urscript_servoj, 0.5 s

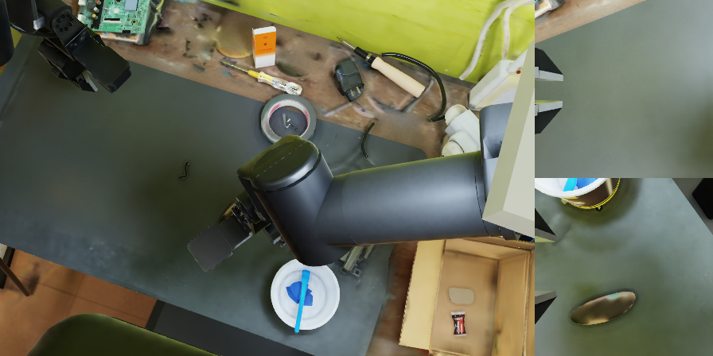R joints -97 -8 127 -114 -23 40 40, 293 23 85, 0 1 -100, 53 85 0, 46. L joints -73 71 -95 -93 -6 6 -65, 419 402 105, -1 -1 -100, -95 31 0, 20. Camera 157 -23 873, 25 10 -96, 36 -93 0
servoj([-1.6993, -0.1338, 2.2225, -1.9938, -0.3970, 0.7012, 0.7040]) # right
rq_move(144) # right
servoj([-1.2713, 1.2369, -1.6645, -1.6226, -0.1133, 0.1022, -1.1364]) # left
rq_move(208) # left

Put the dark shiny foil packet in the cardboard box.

servoj([-1.5881, -0.0464, 2.2123, -1.8265, -0.1834, 0.5414, 0.8310]) # right
rq_move(146) # right
rq_move(204) # left
